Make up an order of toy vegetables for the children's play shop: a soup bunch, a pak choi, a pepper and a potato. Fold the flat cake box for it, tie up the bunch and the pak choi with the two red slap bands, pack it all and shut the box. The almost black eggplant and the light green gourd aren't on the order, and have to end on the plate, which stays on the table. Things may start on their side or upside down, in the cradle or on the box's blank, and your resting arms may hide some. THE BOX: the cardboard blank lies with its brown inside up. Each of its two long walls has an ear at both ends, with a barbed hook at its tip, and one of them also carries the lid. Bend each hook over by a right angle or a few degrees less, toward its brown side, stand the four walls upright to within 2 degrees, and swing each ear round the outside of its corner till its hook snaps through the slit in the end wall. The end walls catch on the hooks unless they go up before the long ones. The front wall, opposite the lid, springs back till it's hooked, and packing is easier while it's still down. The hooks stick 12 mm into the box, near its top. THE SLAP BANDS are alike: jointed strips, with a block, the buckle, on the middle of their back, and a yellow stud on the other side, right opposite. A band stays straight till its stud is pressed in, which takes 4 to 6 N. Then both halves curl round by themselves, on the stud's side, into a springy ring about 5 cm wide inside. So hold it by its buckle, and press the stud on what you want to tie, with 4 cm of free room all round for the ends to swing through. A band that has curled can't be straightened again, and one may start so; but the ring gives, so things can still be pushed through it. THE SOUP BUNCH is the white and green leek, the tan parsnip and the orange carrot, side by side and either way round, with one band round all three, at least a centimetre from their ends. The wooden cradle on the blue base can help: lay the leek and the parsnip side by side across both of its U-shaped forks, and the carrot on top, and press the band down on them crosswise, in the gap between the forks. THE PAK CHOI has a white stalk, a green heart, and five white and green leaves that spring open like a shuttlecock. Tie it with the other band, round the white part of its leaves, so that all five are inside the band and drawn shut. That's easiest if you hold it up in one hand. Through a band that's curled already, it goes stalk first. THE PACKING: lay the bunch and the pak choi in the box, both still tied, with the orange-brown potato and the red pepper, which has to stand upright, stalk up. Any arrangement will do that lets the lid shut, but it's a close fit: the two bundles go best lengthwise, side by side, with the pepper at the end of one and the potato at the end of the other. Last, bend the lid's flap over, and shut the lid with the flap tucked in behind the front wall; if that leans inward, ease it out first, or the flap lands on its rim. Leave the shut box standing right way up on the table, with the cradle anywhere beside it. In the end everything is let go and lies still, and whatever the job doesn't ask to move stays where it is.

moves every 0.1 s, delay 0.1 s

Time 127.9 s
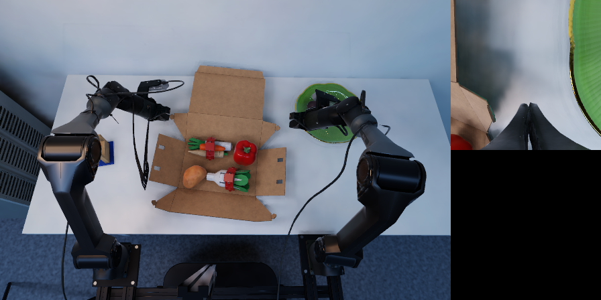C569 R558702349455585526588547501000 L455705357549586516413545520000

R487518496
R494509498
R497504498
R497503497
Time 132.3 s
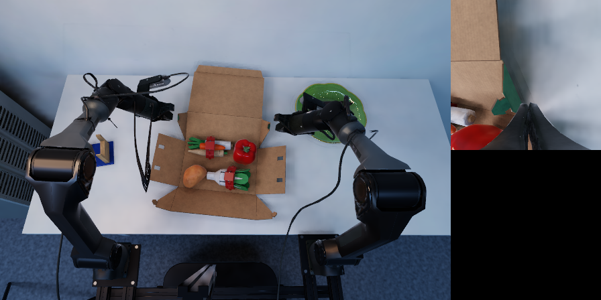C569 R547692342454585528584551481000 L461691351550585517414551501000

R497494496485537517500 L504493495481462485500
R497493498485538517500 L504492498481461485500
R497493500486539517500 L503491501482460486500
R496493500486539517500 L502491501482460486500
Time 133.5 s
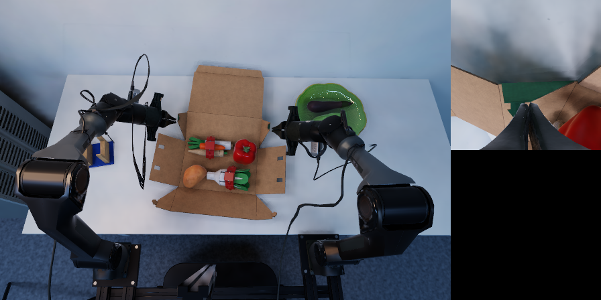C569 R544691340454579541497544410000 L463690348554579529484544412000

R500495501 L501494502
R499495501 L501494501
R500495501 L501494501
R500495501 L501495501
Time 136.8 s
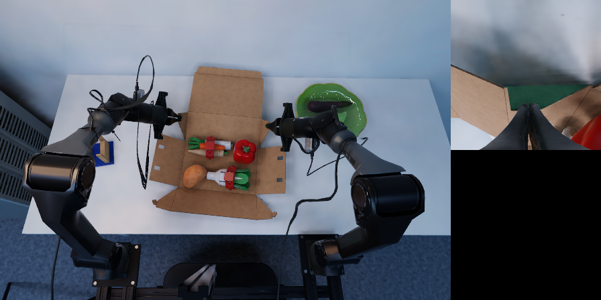C569 R541694344454579541497544410000 L467692351554578531488544411000

R498503502 L501503502
R501499498 L497499499
R503494495 L494495497
R507489491 L489489494
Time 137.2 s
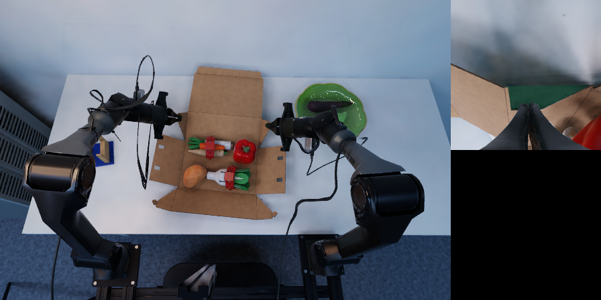C569 R541694344454579541497545411000 L467692351554578532488544411000

R510484488 L486485491
R509489489 L488490491
R505494493 L492497493
R502499495 L495501495
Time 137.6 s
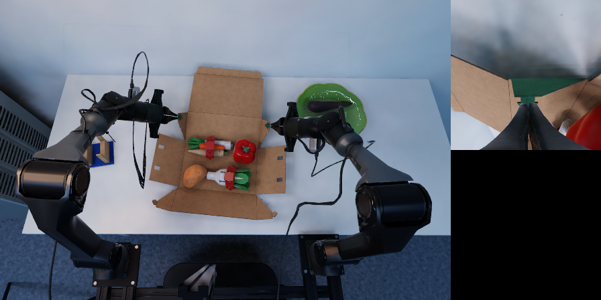C569 R543689342454579542497545411000 L464687350554577533488546412000

R501500497 L496503495
R501500497 L497502497
R502500497 L498501498
R501500497 L498501498
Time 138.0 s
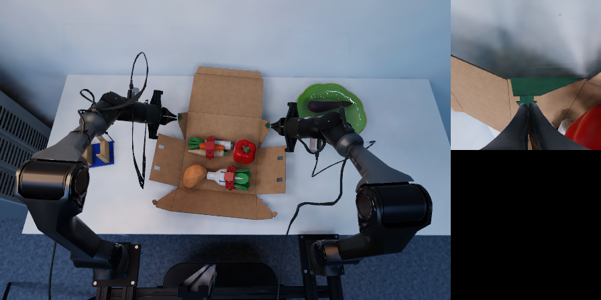C569 R543690342454579542497545411000 L464688349554578532487545412000

R501500497 L498501498
R502500497 L498501498
R501500497 L498501498
R501500497 L498501498
R501500497 L498501499
R501500497
R501500497
R502500498
R501500498
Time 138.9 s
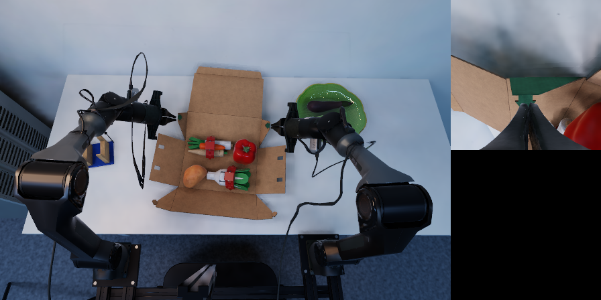C569 R543689342454579541497545411000 L463688349554578531487545411000

hold
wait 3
R506500494502493497500 L494499496503507503500
R512500489504486494500 L488498492507514506500
R518500479508474490500 L481499485512526509500
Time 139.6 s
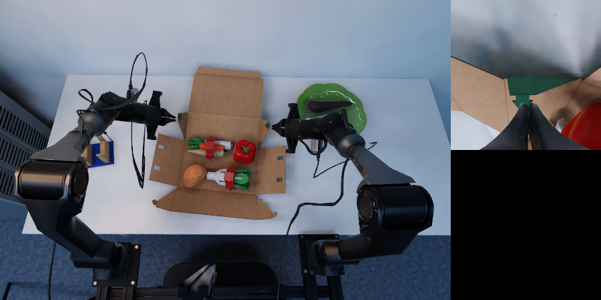C569 R545689340453579540502546411000 L462688348554579530482546413000

R521501472511465487500 L476499478515534511500
R520505467514460487500 L475503472518539510500
R518508465516458487500 L476507469519541509500
R514510464518457489500 L479511468520542508500
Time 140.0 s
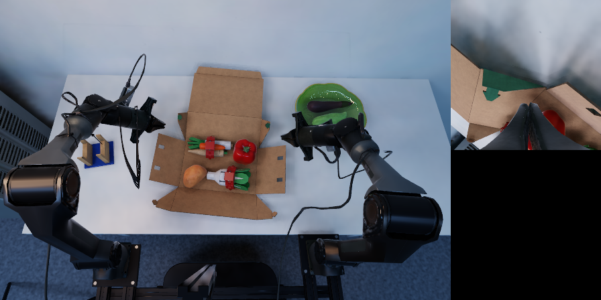C569 R552691330450581531542554427000 L453688340556580522447555436000

R512511465519457491500 L481512468521542506500
R508510467521458494500 L484511467522542504500
R505509468523459496500 L487510467524542502500
R502511470525461498500 L490512469525540500500
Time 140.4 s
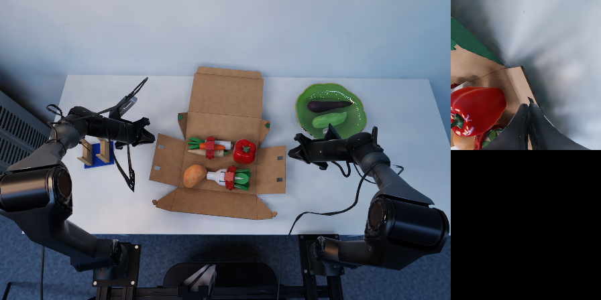C569 R556694318444580523572560466000 L447693329559579513423561480000

R500513472526463499500 L492515470525538498500
R498519483519475500500 L496520481517525497500
R498524492511486500500 L500525490510514497500
R498519499504495501500 L502519497503505498500
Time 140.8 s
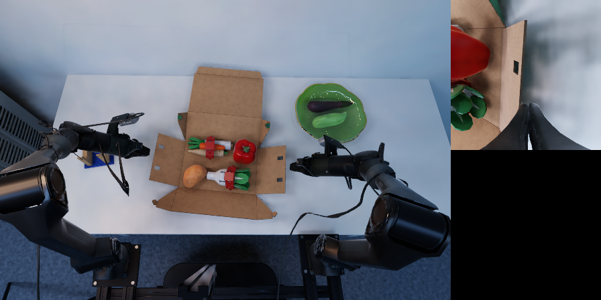C569 R556699310437575521577563505000 L444698321564576509424562519000

R501511502 L501511500
R501505502 L501505502
R501504502 L501503501
R500504501 L501503501
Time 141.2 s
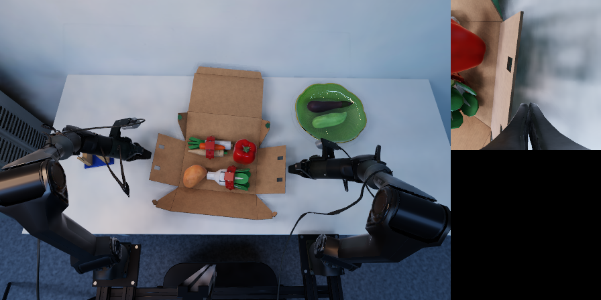C569 R556701311437575521577563507000 L444700320565576509424562520000

R500504501 L501503501
R500504501 L501503501
R501504502 L501503501
R501504502 L501503501
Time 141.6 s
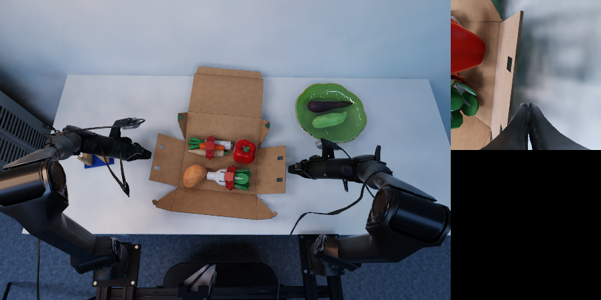C569 R556702311437575521577563507000 L444700321565576509425562520000

R501503501 L501502501
R501502501
R500502501
R500502501
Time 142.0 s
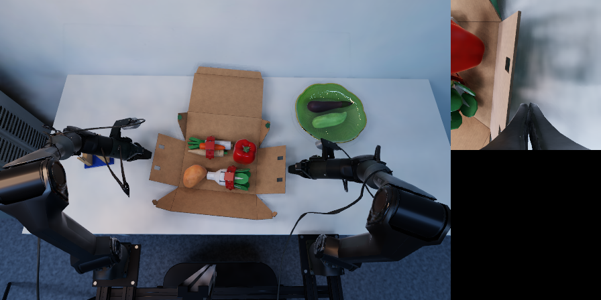C569 R556702311437575521577563507000 L444701321565575509425563520000

R500502501
R500502501
R500502501
hold
R493505501 L507504499
R485508502 L515508498
R481499502499501494500 L519499498501499506500
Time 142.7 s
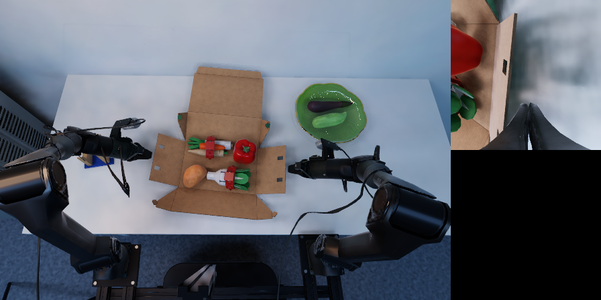C569 R555703311437575522577563506000 L446702321565575510424563519000

R480488502499502489500 L521488498502498511500
R481479504499504485500 L521479499502496515500
R480475504499504483500 L522476497502496516500
R475473505500503484500 L527476494501497516500
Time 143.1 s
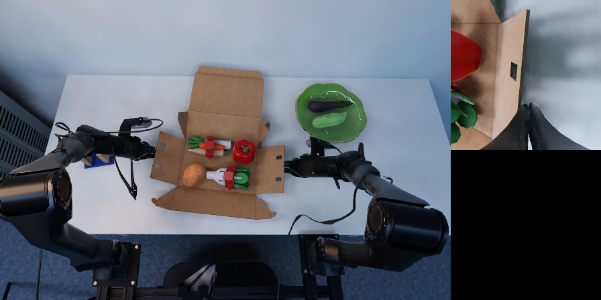C569 R550700312451584522586550501000 L451698322552584515415549518000

R472474505500503484500 L531478493501497516500
R470478504500504484500 L533481493501497515500
R469481504500504484500 L533483493501498515500
R470485505500504486500 L531487494501498513500
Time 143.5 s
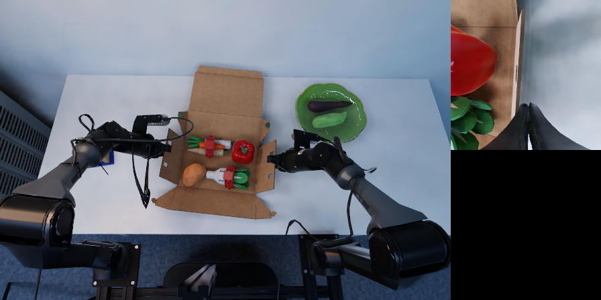C569 R541694313468592522594533498000 L460693320535592517407533515000

R472487504501503488500 L530489495501497511500
R476491504501502491500 L525491497501497508500
R478493504501501494500 L522492498501498506500
R481494504501501497500 L519493499501499503500
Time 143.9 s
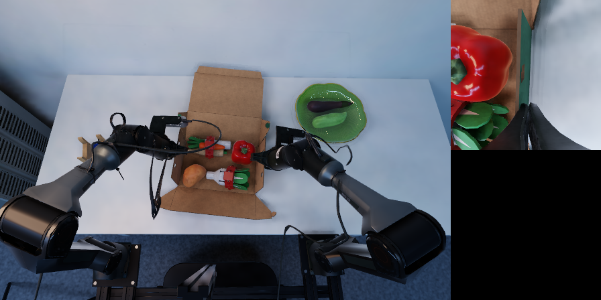C569 R534692313481596521598520495000 L467691318523596517403521514000

R482495504 L518494499
R486495504 L515495500
R489496503 L513495500
R492496503 L511494500
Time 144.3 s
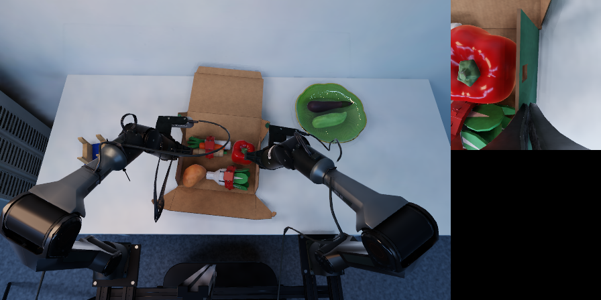C569 R532692313483596521598518494000 L469691318521596517403519513000

R492495503 L511494501
R492496503 L511495501
R492496503 L510495501
R497496503502499502500 L505494501501501497500
R502496502502499503500 L500495502501501496500
R503496502502499504500 L499495502501501496500
R505495502502499504500 L496495502501500496500
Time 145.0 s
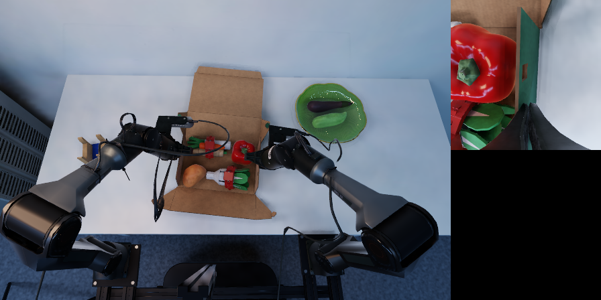C569 R532693313482596519598519495000 L469691318523596516403521513000

R506494503503500504500 L494495502502500497500
R508493503503500503500 L492495503502500497500
R508494503503500503500 L492495504502500498500
R508494503503500503500 L491495504502500498500
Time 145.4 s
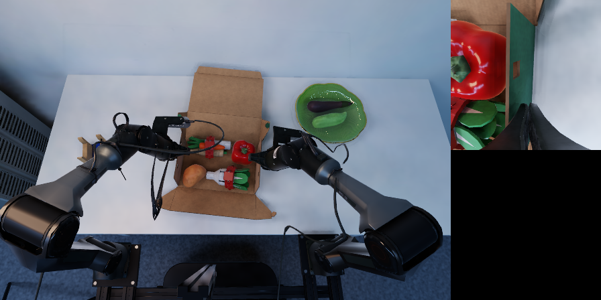C569 R535693312479596519597522495000 L467692318526595516404524514000

R506494503504499503500 L493495503
R503493503504500502500 L495495502
R501493504504500502500 L498495502
R500493504503500501500 L499495502
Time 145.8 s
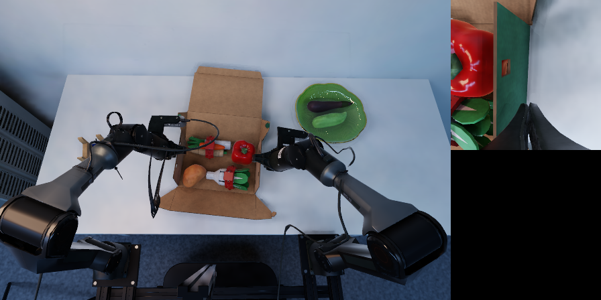C569 R536693312477595519597524496000 L466691319527595516404525514000

R500494505503500501500 L499495501
R500494504503500501500 L499495502
R500494504503501501500 L499495502
R500494504503501501500 L499495502
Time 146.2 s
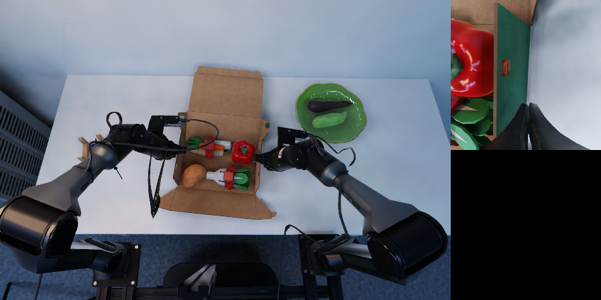C569 R536693312477595519597524497000 L465691319527595516404525514000

R500494504503501501500 L499495501
R500494504503501501500 L499495501
R500494504503501501500 L500496501
R500494504503501501500 L500497501
R500495504 L499497501
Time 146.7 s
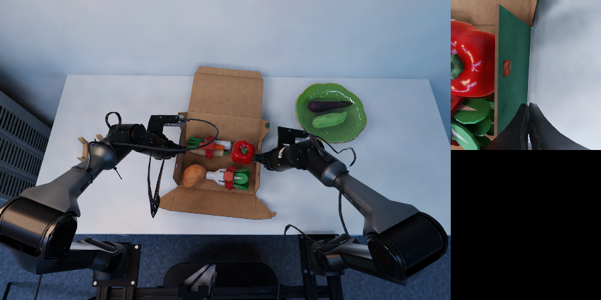C569 R536692312477595521597524497000 L465691319527595517404525514000

R500497502 L500497501
R500498501 L500497501
L500497501
L500497501
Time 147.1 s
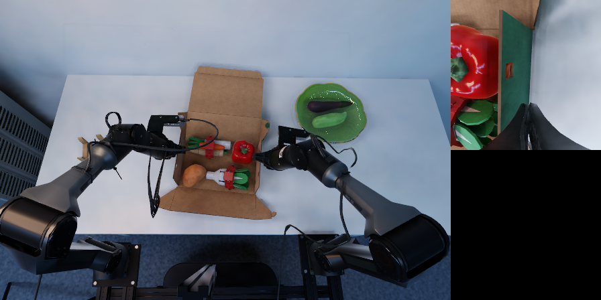C569 R536692313476595522597525496000 L465691319527595517404525514000

L500497501
L500497501
L500498501
hold
hold
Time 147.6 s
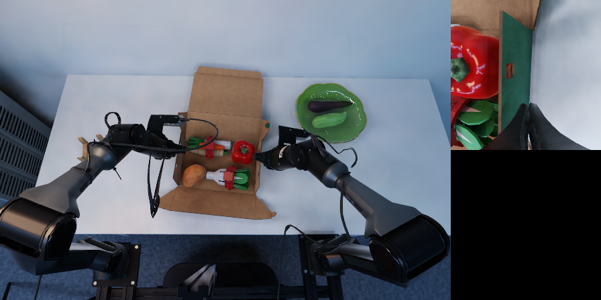C569 R536691313476595522597525496000 L465690319527595517404525514000

hold
R504493510498501504514 L497490500501508502500
R507486520495502507509 L495481499502516505500
R507477538495503515516 L495472497504528509500
R504474550496502522509 L496468494505536513500
R499480564500502526522 L505475492505541515500
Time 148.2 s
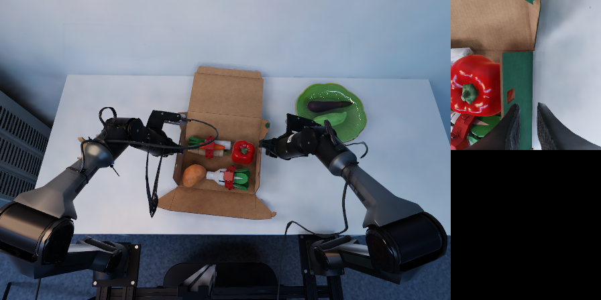C569 R539685324465591522592537491018 L464683318525596514409519536000

R495485573504503528517 L515483490505542516500
R497494578507506527522 L526493489505543516500
R502499580509508525514 L533501489505543516500
R509505580512510522523 L543511490505543517500
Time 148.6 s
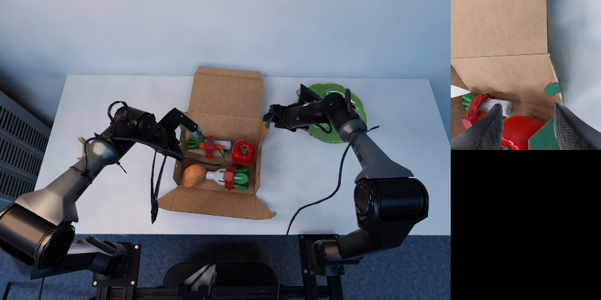C569 R539682350443576531577563488047 L471677315515598511434502575000

R514509581514511520517 L550518491506542517500
R503520566512510515509 L554529493506536515500
R490530551510509512500 L553538494506531512500
R480530528506505507500 L540545500504521508500
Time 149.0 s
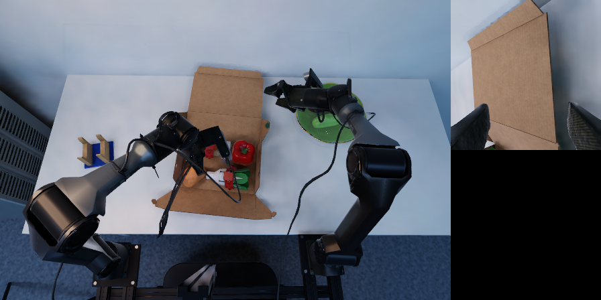C569 R543688372436561548563577487064 L488685312504599511471490595000

R476526512503502503500 L528547505504513504500
R481515503 L516548511503507502500
R488508500 L509550513502504501500
R494505499 L504546511
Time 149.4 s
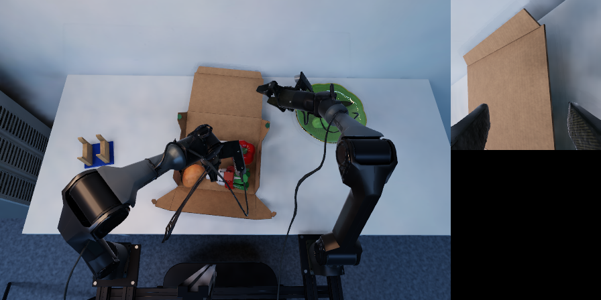C569 R537694375436558551562578488064 L495699314502599514481487597000

R497505500 L501540509
R497505499 L500525506
R497505499 L499514504
R497505499 L498508502
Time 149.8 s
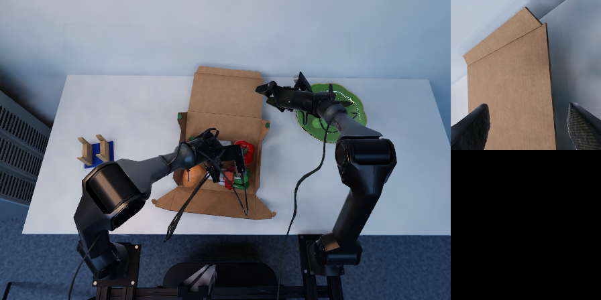C569 R537694375436558551562578488064 L495708316502599514482487597000

R497505499 L498506501
R497505499 L498506500
R497504499 L498506500
R497503499 L498506500
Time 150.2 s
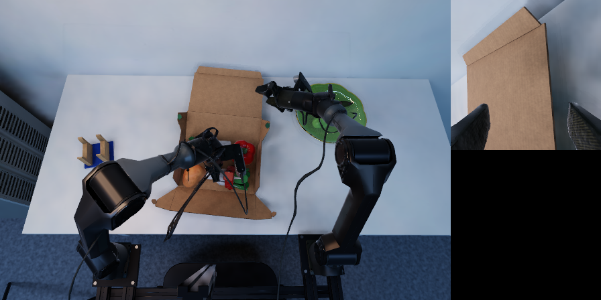C569 R537694375436558551562578488064 L495708316502599514481487597000

R497503499 L498506500
R497503499 L498506500
R497503499 L498506500
R497502499 L498505500
R497501499 L499504500
R498500499 L499502500
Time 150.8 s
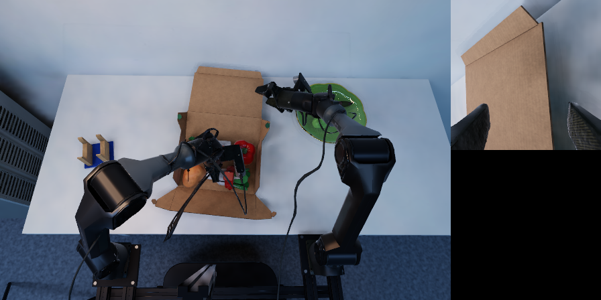C569 R537695375436558551561578488064 L495709316501599514483486598000

R498499499
R498499499
R498500499
hold
R499499499
R499500499
R498500499
R498500498
R498500499
R498499499
R498499499
R498499499
R497500500 L499502499
R496502501 L498504498499500501500
R495503502 L498505497
R495502503 L497506497498500501500
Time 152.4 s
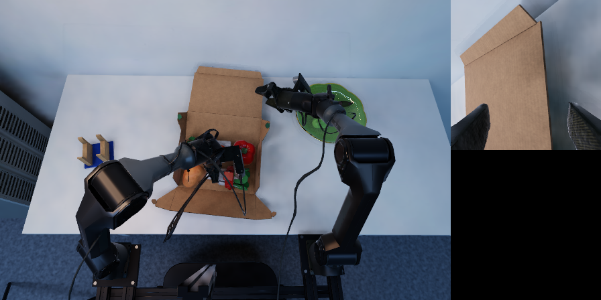C569 R536696375436558550561578487064 L495710316501599514483487598000

R495501505 L497506496498499502500
R495500506 L497507496
R496500506 L497507496498499502500
R496500506 L496508495497499502500
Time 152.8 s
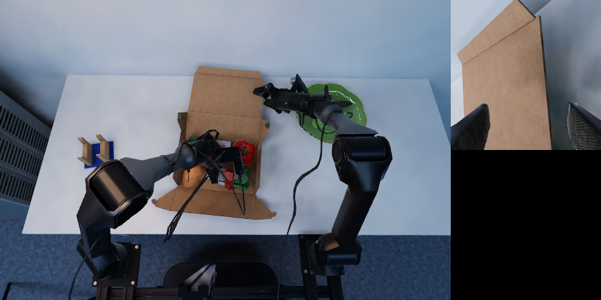C569 R535697376436558550561578487064 L494711316500599513484487598000

R497499506 L494510494497499503500
R497499506 L493511493496499503500
R496500506 L491514491495499504500
R495500507 L490517488494499505500
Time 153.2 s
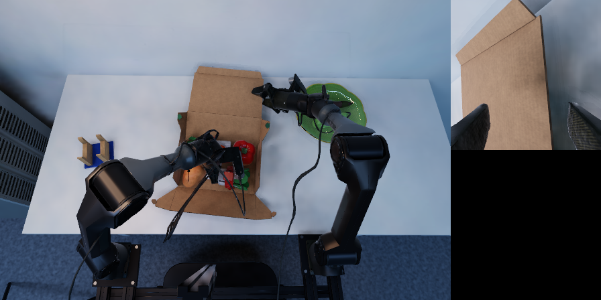C569 R534698377436558550561578487064 L494711316500599513484487598000

R495501507 L488520485493498506500
R495501507 L485523483492498507500
R495501507 L483526481491498508500
R495500507 L481529478490498509500
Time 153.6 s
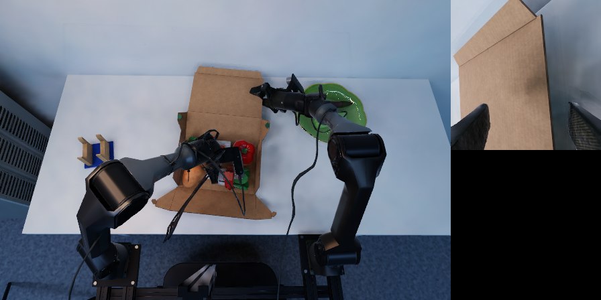C569 R532700378436558550561578487064 L494711316500599513484487598000

R495500507 L479532476489498510500
R495500507 L477534474488497511500
R493490504505498501500 L478533475488497511500
R491479501508495501500 L478533476488498510500
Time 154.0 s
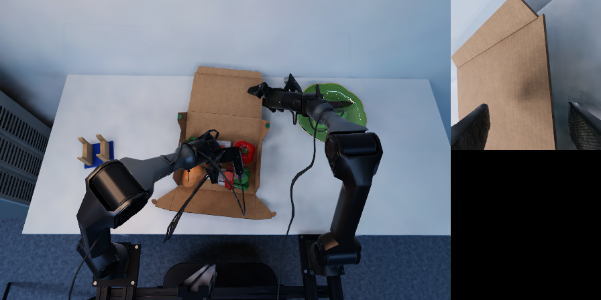C569 R530701379435558550561578488064 L494711316500599513484487598000

R489466496513492501500 L478532476488497510500
R486455490516489502500 L478532476489498510500
R488461491514491502500 L479532475489497510500
R489459486515490502500 L479533475489498510500
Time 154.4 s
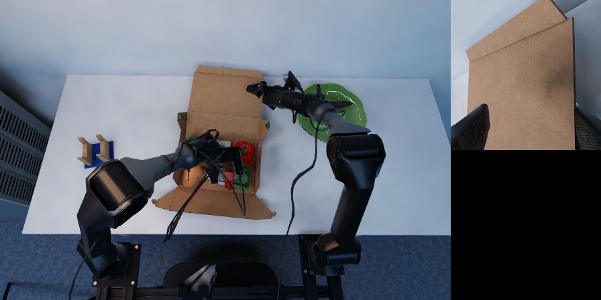C569 R529695378433553552562578501064 L494711316500599513484487598000

R487452480518487503500 L478533475489498510500
R487455482516488504500 L478532476489498510500
R486454478517486501500 L478532476489497510500
R484452472518485499500 L478533476489497510500
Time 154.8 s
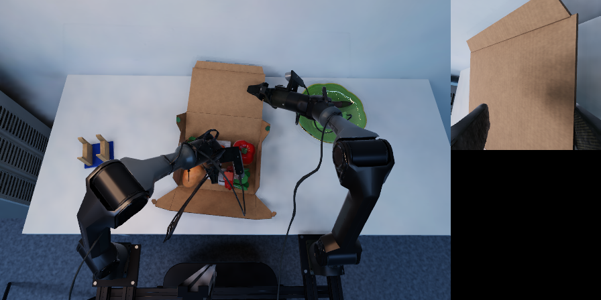C569 R529687373429547552562576516064 L494711316500599513484487598000

R484457476515486499500 L478533476489498510500
R483457471515485497500 L478532476489498510500
R483457465516483495500 L478532476489498510500
R483461469514485496500 L478533475489498510500
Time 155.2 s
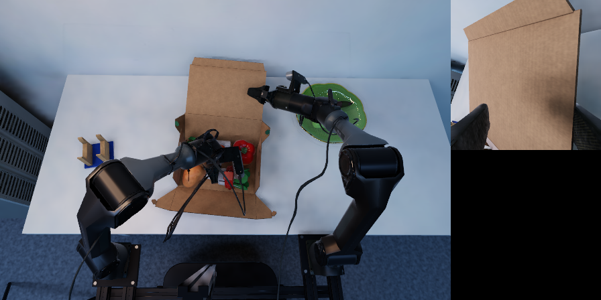C569 R528679366427545551565569531064 L494711316500599513483487598000

R482463465515484495500 L478533475489498510500
R482463460516482494500 L478532475489498510500
R482467465514484496500 L478532475489498510500
R481470461515483495500 L478533475489498510500
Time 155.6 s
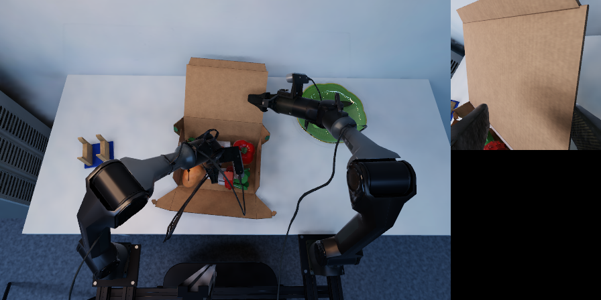C569 R528673358426546548567559546064 L494711316500599513483487598000

R480471455516482495500 L478533475489498510500
R481474460514483496500 L478532475489498510500
R480476458514482496500 L478532475489498510500
R479478454516480495500 L478533475489498510500
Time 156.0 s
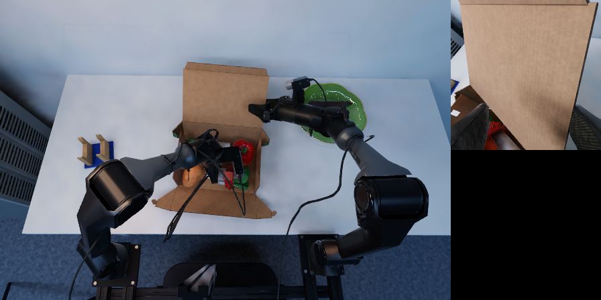C569 R527669350425547547566547558065 L494711316500599513483487598000

R477479450519478494500 L478533475489498510500
R476482450521476493500 L478533475489498510500
R477485452521476492500 L478532475489498510500
R477488453522475492500 L478532475489498510500
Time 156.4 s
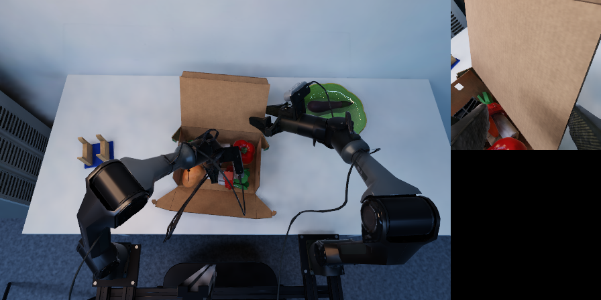C569 R527667340425548546562527573065 L494711316500599513483487598000

R477492454520476490500 L479533475489498510500
R477496455518477488500 L478533475489498510500
R477498456515479486500 L479532475489498510500
R477501457513480484500 L479532475489498510500
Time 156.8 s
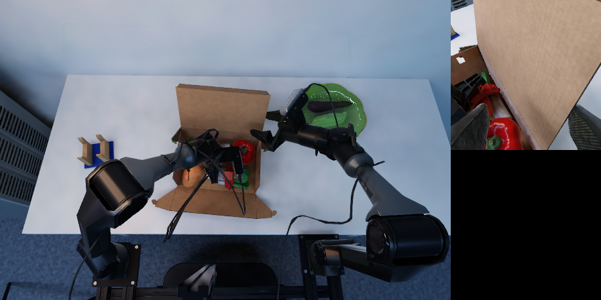C569 R528668333428551547556502583065 L494711316500599513483487598000

R477502460510482486500 L479533475489498510500
R477502462507483488500 L479533475489498510500
R476501466504484494500 L479532475489498510500
R476500469500484498500 L479532475489498510500
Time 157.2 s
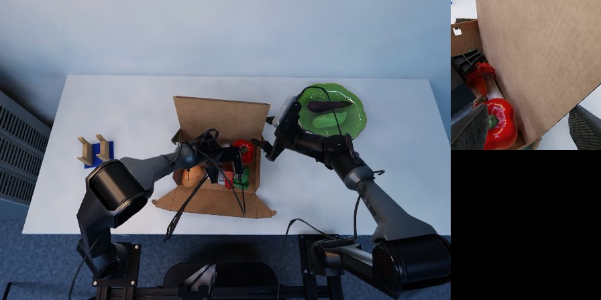C569 R528669329436558550551484584065 L494711316500599513483487598000

R476498474498486502500 L482528479490498509500
R478496478498488504500 L485523482492498507500
R480494484497491506500 L490515488495499505500
R482493489497493508500 L495507494497500503500
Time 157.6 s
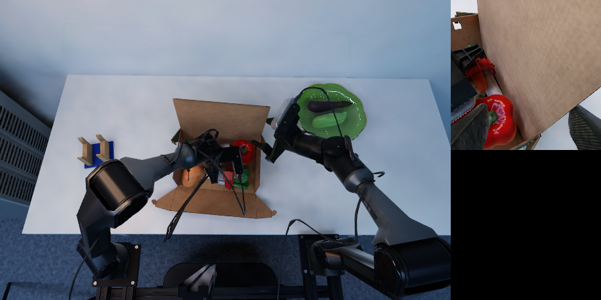C569 R528669329437559550551483584065 L494711316500599513483487598000

R485491493497495509500 L500500499500500500500
R488489498497497510500 L504493503502501498500
R495487495498496510500 L504479499
R502484492499495509500 L504466496
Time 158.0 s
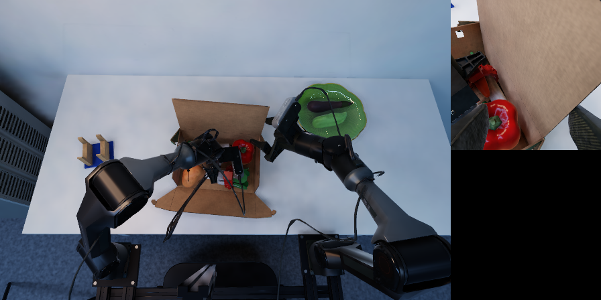C569 R527667329432555549552490585065 L494711316500599513483487598000

R503485492500495507500 L504467495502500498500
R506486492500496506500 L504465494
R508486492501497505500 L504467493
R510487492501498505500 L503469492
